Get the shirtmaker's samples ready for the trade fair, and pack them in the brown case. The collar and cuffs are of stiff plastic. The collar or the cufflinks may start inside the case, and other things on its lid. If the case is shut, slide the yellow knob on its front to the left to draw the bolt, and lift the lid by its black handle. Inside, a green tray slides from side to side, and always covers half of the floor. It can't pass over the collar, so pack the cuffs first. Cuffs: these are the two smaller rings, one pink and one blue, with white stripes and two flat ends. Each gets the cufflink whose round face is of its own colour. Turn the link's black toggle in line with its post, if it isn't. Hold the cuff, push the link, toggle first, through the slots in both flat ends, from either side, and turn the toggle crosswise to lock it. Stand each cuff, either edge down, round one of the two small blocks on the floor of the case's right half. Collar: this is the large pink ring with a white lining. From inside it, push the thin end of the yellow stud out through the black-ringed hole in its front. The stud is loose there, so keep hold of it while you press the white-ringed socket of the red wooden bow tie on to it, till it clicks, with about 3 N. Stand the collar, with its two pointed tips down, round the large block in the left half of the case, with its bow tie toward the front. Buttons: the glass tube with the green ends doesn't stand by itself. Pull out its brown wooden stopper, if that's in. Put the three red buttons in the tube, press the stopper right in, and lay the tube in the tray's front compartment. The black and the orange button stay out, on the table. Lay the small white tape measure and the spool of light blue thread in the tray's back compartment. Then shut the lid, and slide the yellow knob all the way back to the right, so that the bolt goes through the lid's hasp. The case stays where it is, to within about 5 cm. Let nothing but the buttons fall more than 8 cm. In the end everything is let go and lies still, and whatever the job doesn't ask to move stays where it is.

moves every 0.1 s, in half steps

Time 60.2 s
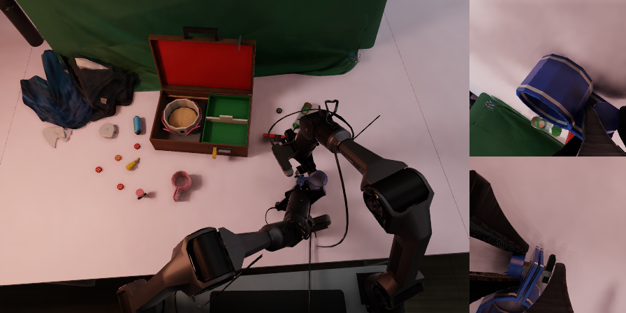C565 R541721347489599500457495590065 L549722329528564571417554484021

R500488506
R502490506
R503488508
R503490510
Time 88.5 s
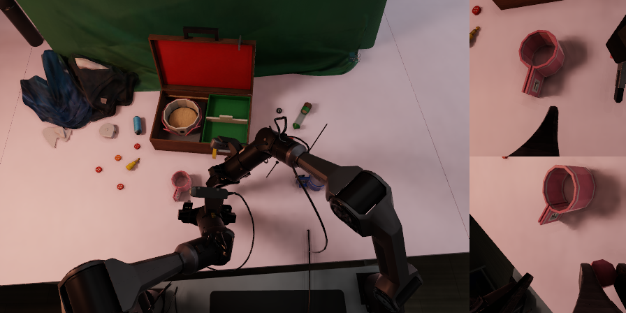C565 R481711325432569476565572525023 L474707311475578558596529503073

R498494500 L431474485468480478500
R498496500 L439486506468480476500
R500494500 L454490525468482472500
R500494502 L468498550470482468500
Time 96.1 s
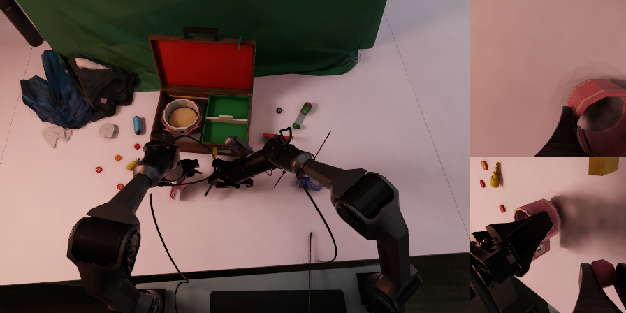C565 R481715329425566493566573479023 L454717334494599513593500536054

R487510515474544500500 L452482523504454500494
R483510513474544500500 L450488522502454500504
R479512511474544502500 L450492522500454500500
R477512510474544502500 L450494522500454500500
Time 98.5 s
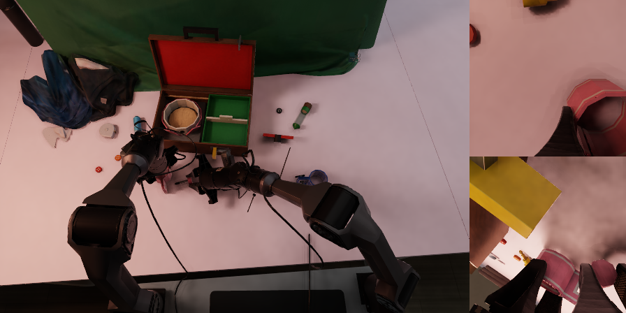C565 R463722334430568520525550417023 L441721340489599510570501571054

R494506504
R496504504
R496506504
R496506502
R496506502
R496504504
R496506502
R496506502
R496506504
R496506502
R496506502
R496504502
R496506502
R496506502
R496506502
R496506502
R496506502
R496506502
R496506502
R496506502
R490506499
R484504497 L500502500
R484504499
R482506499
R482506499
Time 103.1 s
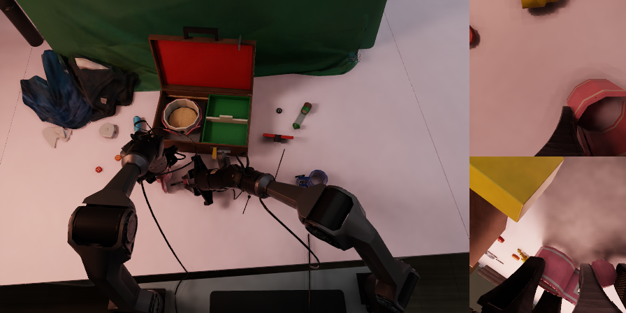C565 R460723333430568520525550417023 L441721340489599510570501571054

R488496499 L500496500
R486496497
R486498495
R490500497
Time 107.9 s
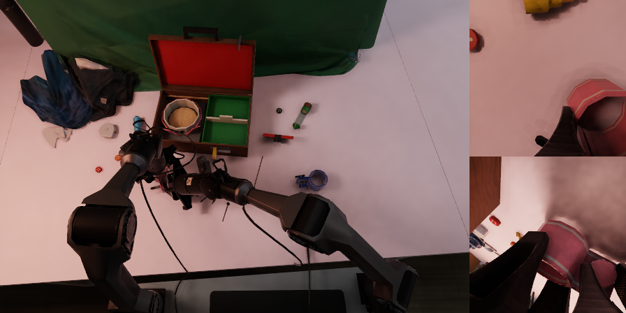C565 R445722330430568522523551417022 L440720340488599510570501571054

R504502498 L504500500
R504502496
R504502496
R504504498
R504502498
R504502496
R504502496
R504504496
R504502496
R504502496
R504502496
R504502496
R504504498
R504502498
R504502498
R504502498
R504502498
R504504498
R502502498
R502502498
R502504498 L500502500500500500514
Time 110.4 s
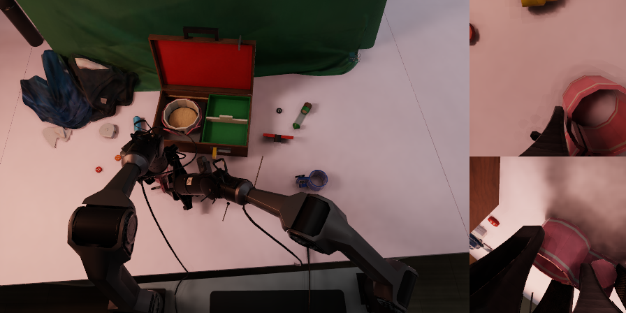C565 R446722330430568521524550417022 L441720340489599510569500572065

R500504502 L481480509
R500504504 L471456512
R500502504 L457438511498504502500
L443440486494504500500
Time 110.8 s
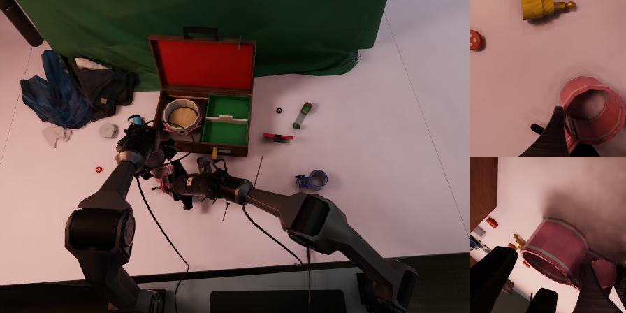C565 R446723329430568521524550417022 L440713342491599511569498573065

L433452461490502497500
L437468453488502497500
L438498445486502495500
L440524441486502495500
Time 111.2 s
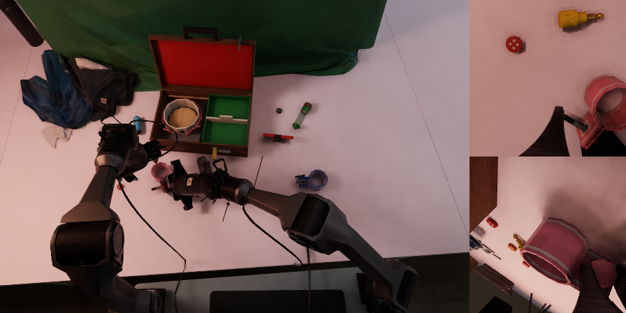C565 R446723329430568521524550417022 L432708335495600507568498574065

L444538444486504495500
L453534456490504497500
L466532471494504500500
L475532482
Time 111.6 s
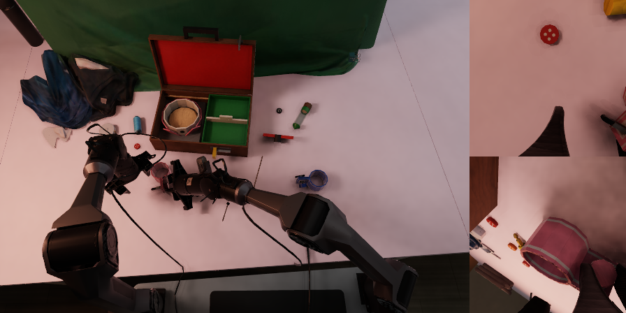C565 R446723330430568521524551417022 L427712328498600501567500574065

L479534486498504500500
L481532489
L481528489
L481526491496502502500
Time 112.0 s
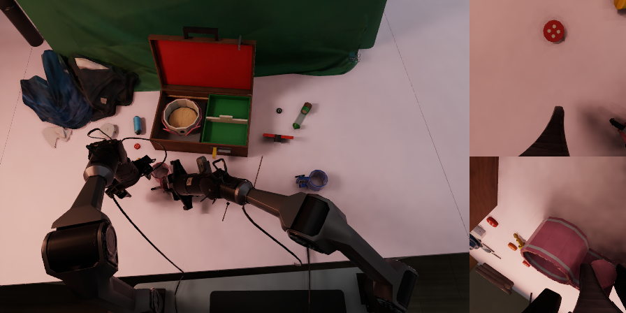C565 R446723330430568521524551417022 L427715327499600502568499574065

L484526493
L490526495
L494528498
L492524497
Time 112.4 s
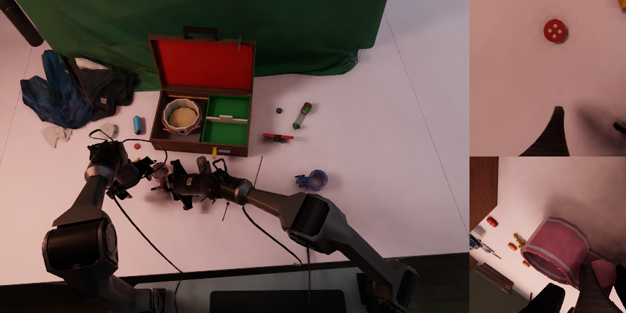C565 R446723330430568521524551417022 L427717327499600501568499574065

L490518495
L488516495
L486514495
L486514495
L486514495
L488514495
L486514495
L486514495
L486514495
L486514495
L486514495
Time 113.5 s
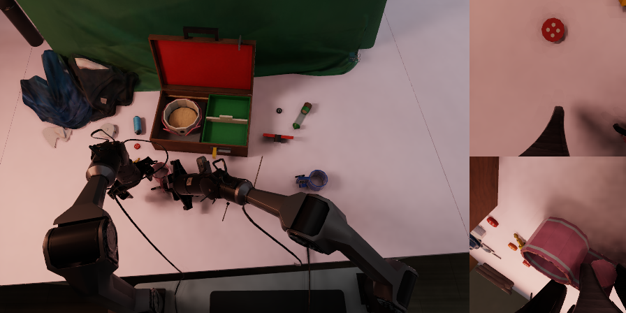C565 R446723330430568521524551417022 L427718327500600501568500574065

L488512495
L492508495
L492504497
L492502497
L492502497
L492502497
L492502497
L492502497
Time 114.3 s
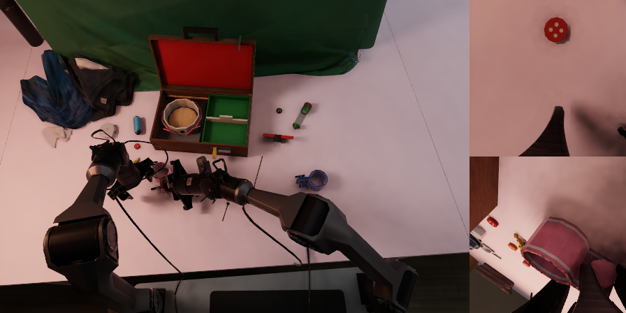C565 R446723330430568521524551417022 L427719326499600500568500574065

L494502498
hold
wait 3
L500504498
L502510494
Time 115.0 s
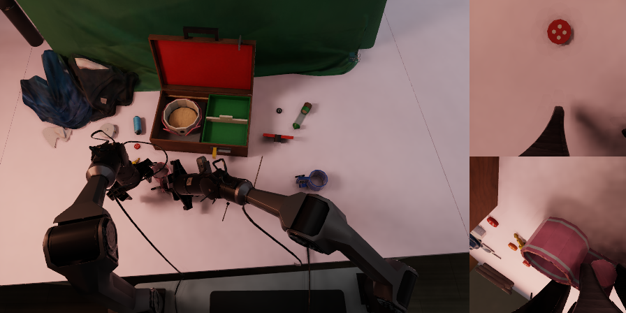C565 R445723330430568521524551417022 L426720326499600500568501573065

L502512494
L502514494
L504514494
L505514492
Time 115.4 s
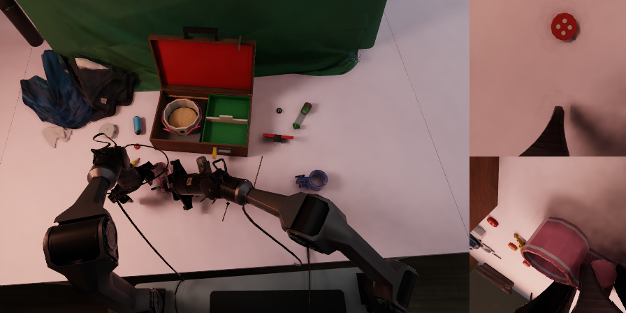C565 R445723330430568521524551417022 L427722325499600500568501573065

L502510494
L505506492500498500500
L505502490
L507500486
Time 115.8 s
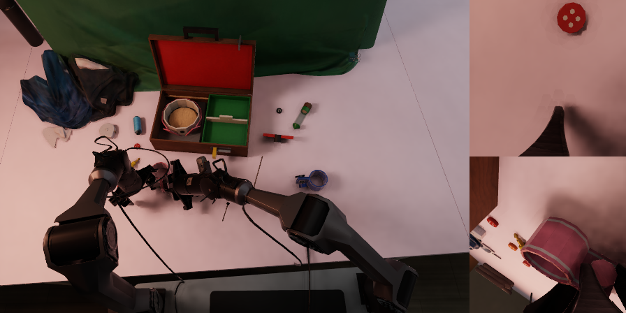C565 R445723330430568521524551417022 L427724323499600499568502573065

L507498486
L507494486
L509494487
L509494489
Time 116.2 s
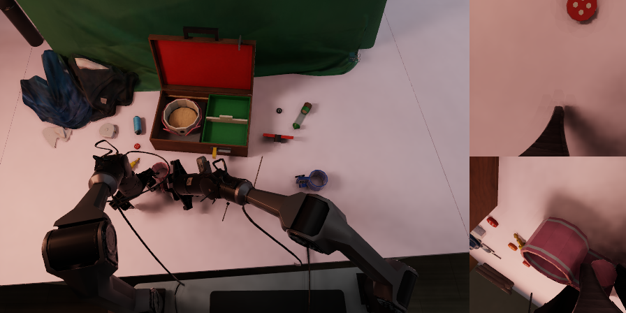C565 R446723330430568521524551417022 L427724320499600499568502573065

L513494491
L515494491
L517494491
L520494495
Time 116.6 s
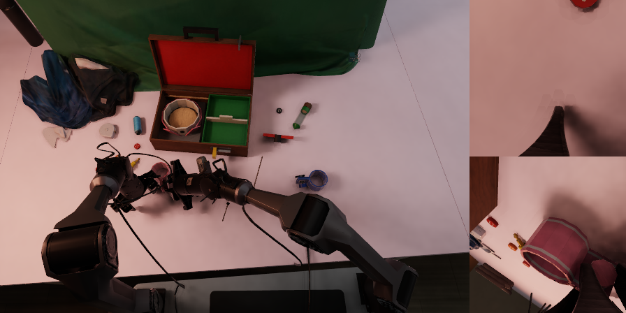C565 R446723330430568521524551417022 L429724319499600499568502573065

L522494500
L524494504
L518494503
L518494503
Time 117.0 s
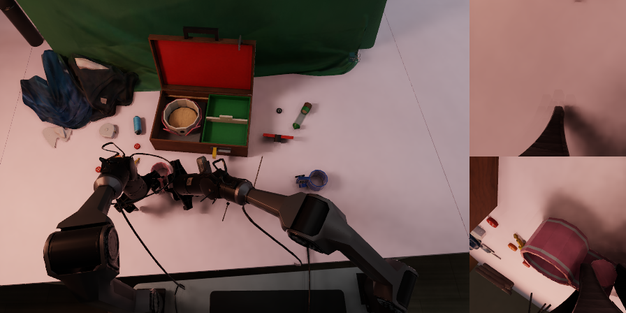C565 R446723330430568521524551417022 L431724319498600499568502573065

L522494504
L520494503
L518494503
L516494503
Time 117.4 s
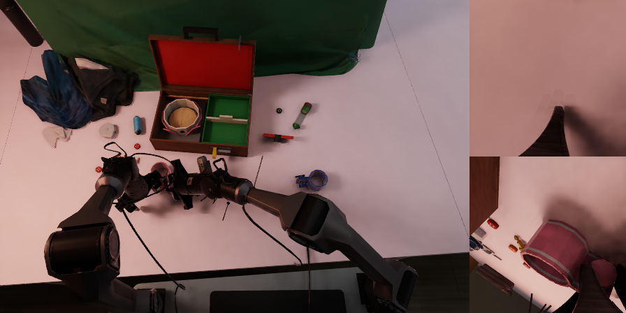C565 R446723330430568522524551417022 L431724319497600499568503574065

L516494503
L500500500500500500500
hold
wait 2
L492482497
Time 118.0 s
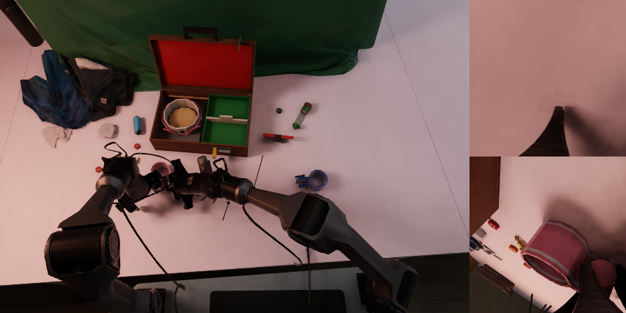C565 R446723330430568522524551417022 L431724319497600499567503574065

L480466495
L471454492
L464446493
L476460496
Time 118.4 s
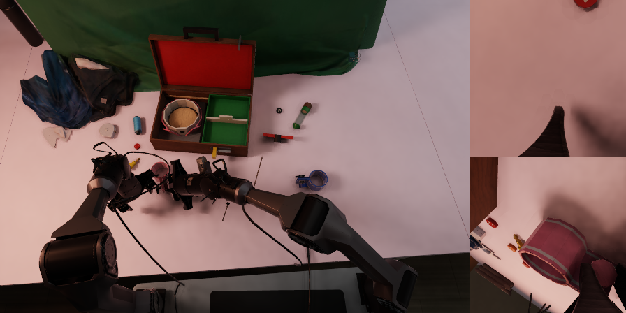C565 R446723330430568521524551417022 L427719318497600499568503573065

L488474501
L494486502
L496488504
L498488504
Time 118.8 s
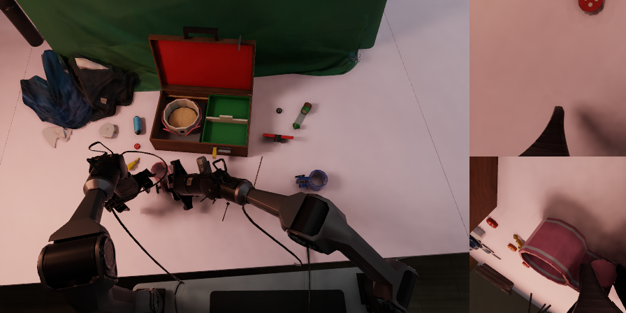C565 R446723330430568521524551417022 L427717317497600499568503573065

L498488504
L498490506
L498490506
L498488506
L498490506
L498490504
L498490504
L498490504
L498490504
L498490504
L498492504
L498494504
L498496502
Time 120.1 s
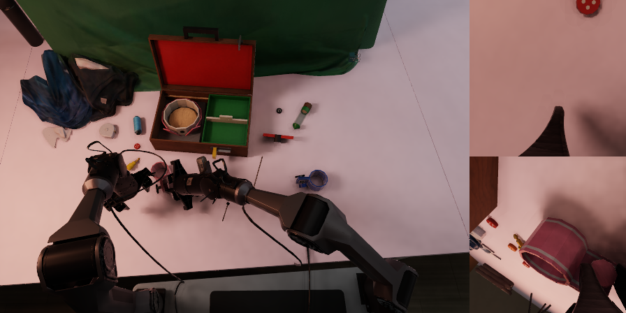C565 R446723330430568521524551417022 L426716318497600499568502573065

hold
hold
hold
R500502500500500500514 L505488516504502502494
R500502500500500500507 L510478533506504504494
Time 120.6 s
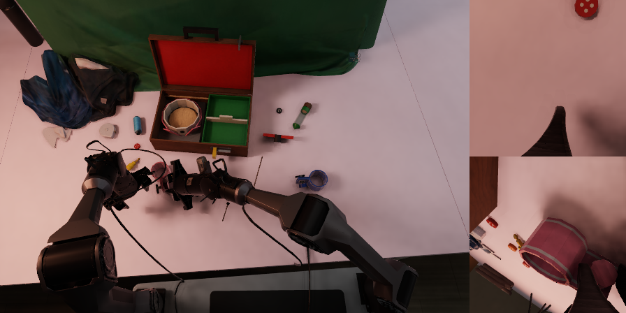C565 R446723330430568521524551417028 L426715319497600500568502573062

L516466553509506509488
L521462566513506511488
L521466568511506513488
R508494499 L521472570511508513488
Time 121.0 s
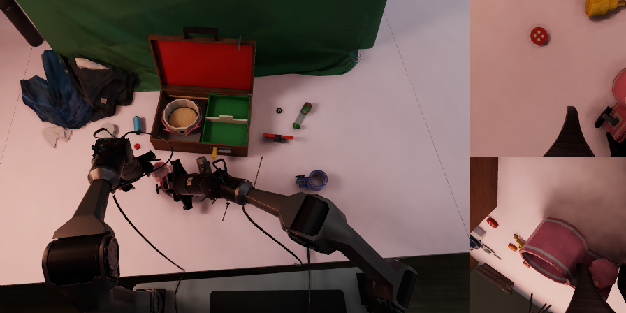C565 R445723330430568521524551417029 L430708330493599509571499571044

R514490495 L521476572511508513488
R521488493 L521480574511508513490
R534480495 L521484576513508515495
R546474497498498500500 L522488578513508515500
